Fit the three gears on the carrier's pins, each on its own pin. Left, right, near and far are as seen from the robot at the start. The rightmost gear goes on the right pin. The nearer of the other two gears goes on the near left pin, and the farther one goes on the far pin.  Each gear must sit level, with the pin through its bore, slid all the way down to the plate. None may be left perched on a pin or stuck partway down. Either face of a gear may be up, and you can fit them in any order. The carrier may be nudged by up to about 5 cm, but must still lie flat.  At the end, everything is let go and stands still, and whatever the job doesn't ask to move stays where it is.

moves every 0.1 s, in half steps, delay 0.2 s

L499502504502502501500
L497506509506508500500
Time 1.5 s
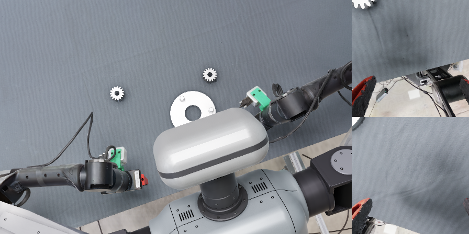C581 R560814295484599500580513558090 L468806249521598495597480516091

L491512520511516498500
L484518526515520499500
L473522533518522502500
L469526534521526506500
L460528535523528508500
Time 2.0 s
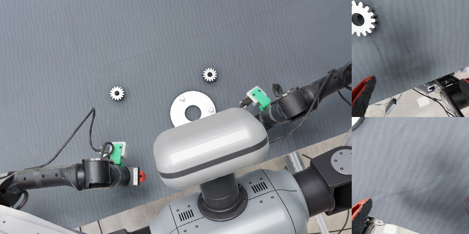C581 R560814295484599500580513558090 L466809256521598505598479496091

L457528531520530509500
L451528529519528513500
L451524523516526514500
L458520517512524513500
L466516511510518512500
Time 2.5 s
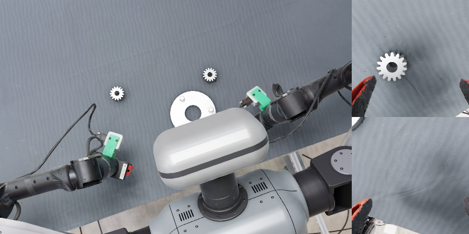C581 R560814295484599500580513558090 L455815266515597520594493465091

L480510503506510506500
L495506496
L499502496
L501502496
L503500497
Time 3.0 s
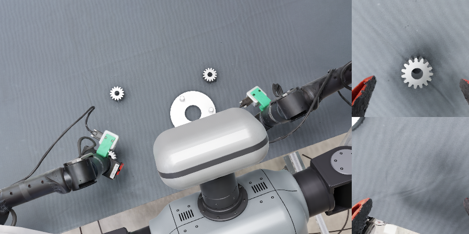C581 R560814295484599500580513558090 L450817268511596524591500458091

L503500497
L503500497
L503500497
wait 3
L501520503
L503558510
L506570506
L511544498
L510516495
L502502501
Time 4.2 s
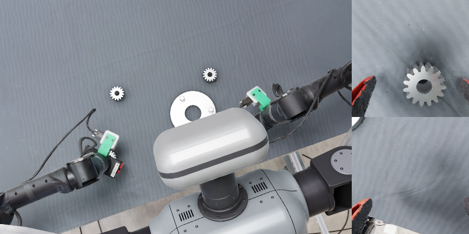C581 R560814295484599500580513558090 L450827268511597524591500458091

hold
hold
hold
L499500502500500500460
L499500502500500500460
L502500501500500500460
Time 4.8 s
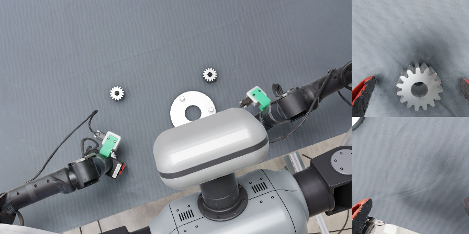C581 R560814295484599500580513558090 L450827268511597524591500458076

L502500501500500500460
L500500500500500500460
L500500500500500500460
L500500500500500500460
L500500500500500500460
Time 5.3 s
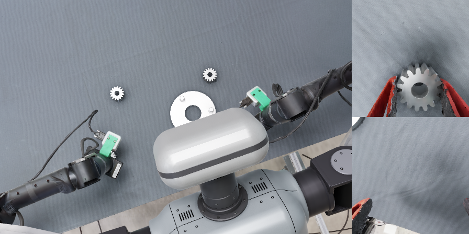C581 R560814295484599500580513558090 L450827268511597524591500458042

L500474500
L500448500
L519430513
L536426525
L530452523
L521476518507506498490
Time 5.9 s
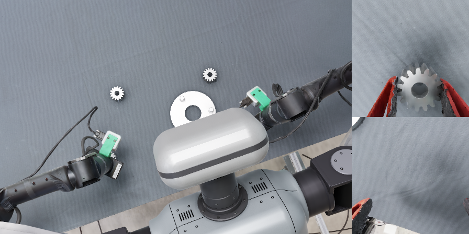C581 R560814295484599500580513558090 L452818268509597521592500460042

L504492506
L499496504
L499496504
L499496504
L499496502
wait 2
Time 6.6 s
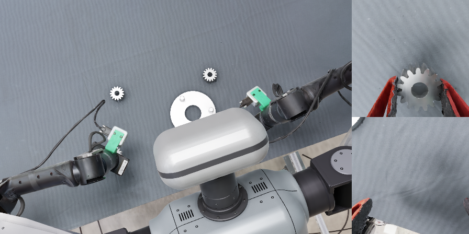C581 R560814295484599500580513558090 L456815270512597523590500457042

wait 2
L508502507498504499490
L534506523498518499490
L569508544498536499490
L612506561499552497490
L643498568501562496490
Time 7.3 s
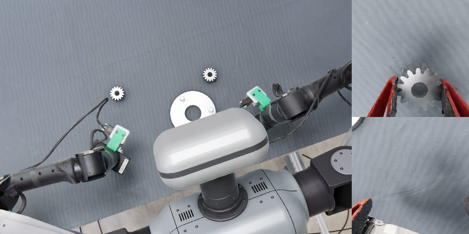C581 R560814295484599500580513558090 L460816273513597521585500448042

L664490563502566494490
L669482550501566496490
L659478536503562497490
L634476522503550497490
L590482509501532498490
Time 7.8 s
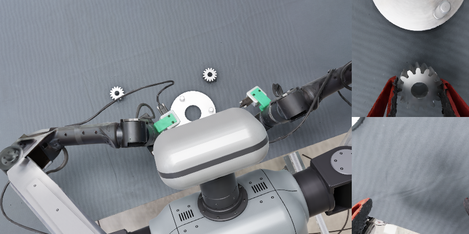C581 R560814295484599500580513558090 L492814287522597511547500412042

L544490503501516498490
L515496499
hold
hold
hold
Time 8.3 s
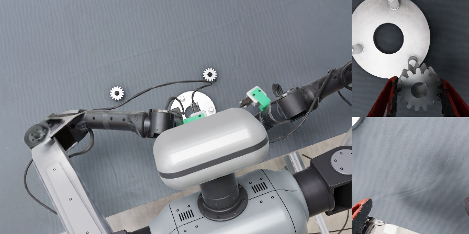C581 R560814295484599500580513558090 L504812288525596509534500406042

L505504504
L508506507
L510506508
L513504505
L512504502
L510506501
L509508499
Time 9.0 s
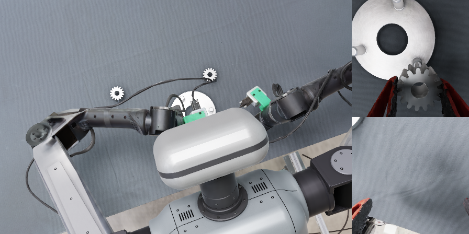C581 R560814295484599500580513558090 L505813290524597509535500406042

L510510497
L510510497
L510510497
L509508499
L509508499
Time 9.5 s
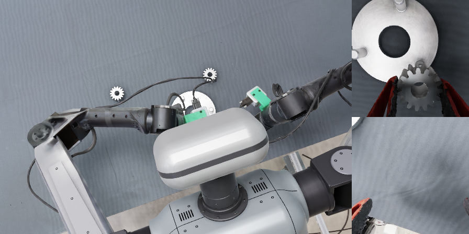C581 R560814295484599500580513558090 L505814291524597509534501406042

L510506497
L508506494
L508508496
L508510496
L506510496
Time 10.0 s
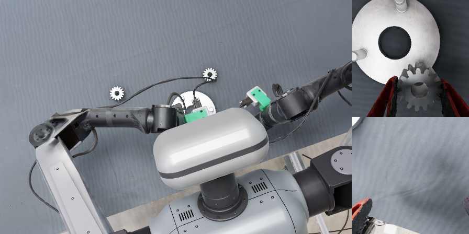C581 R560814295484599500580513558090 L505815291524597509534501406042

L506508494
L506508496
L506508496
L506506496
L506504496
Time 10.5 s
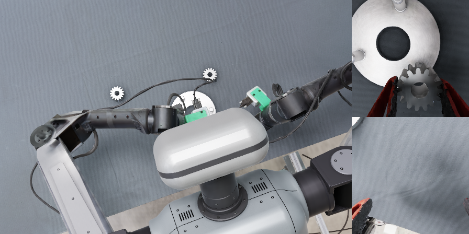C581 R560814295484599500580513558090 L505817291524597509534501406042

L506504496
L506504496
L505502498
hold
hold
hold
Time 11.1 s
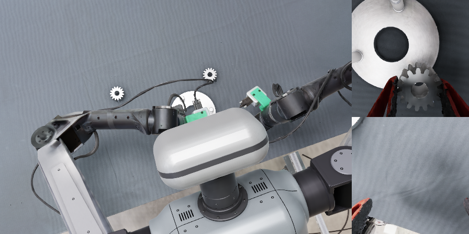C581 R560814295484599500580513558090 L506817291524597509534500406042

hold
L501502498
L501504498
L503506499
L503506499
L503504499
L501506498
L500506500
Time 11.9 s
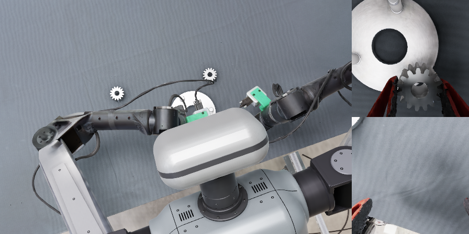C581 R560814295484599500580513558090 L507818290525597509534500406042

L498506499
L497506501
L497508501
L498508499
L498508499
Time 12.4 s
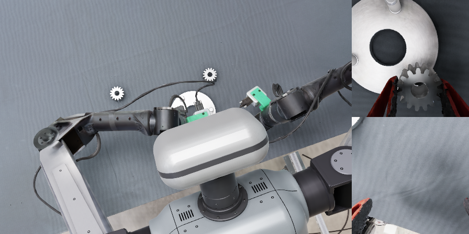C581 R560814295484599500580513558090 L507820290525597509534500406042

L498506499
L497506501
L497508501
L497508501
L498508499
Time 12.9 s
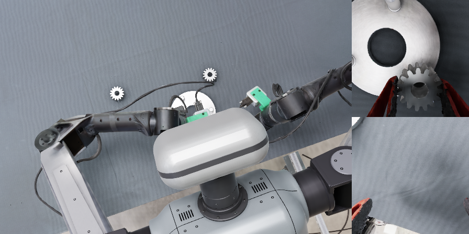C581 R560814295484599500580513558090 L507821290524597509534500406042

L498506499
L498506499
L497508501
L496508501
L496508501
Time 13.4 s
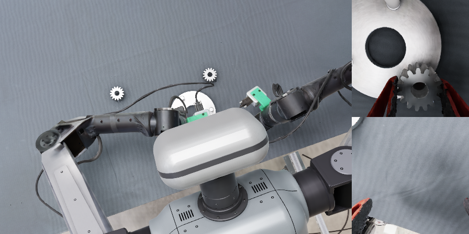C581 R560814295484599500580513558090 L507823290524597509534500406042

L497508501
L497506501
L498506499
L498508499
L496508501
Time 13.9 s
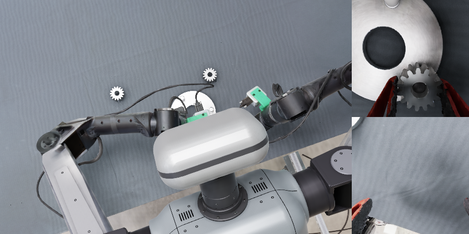C581 R560814295484599500580513558090 L507824290524597509534500406042

L496508501
L496506501
L497506501
L498506499
L498504499
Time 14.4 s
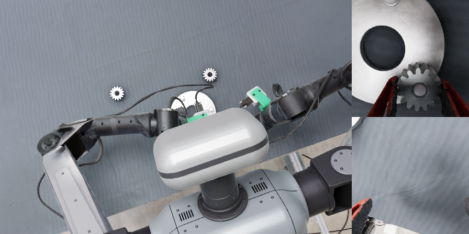C581 R560814295484599500580513558090 L507825290524597509534500406042

L498504499
L498504499
L498504499
L498504499
L498504499
L498504499
hold
L501504498500498500528
L501502498500498500528
L499502497500500500522
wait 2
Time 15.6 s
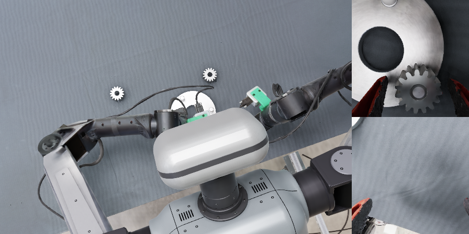C581 R560814295484599500580513558090 L507826290525596509534500406068

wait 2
L500474500
L500448500
L479432516
L460428530
L467454527
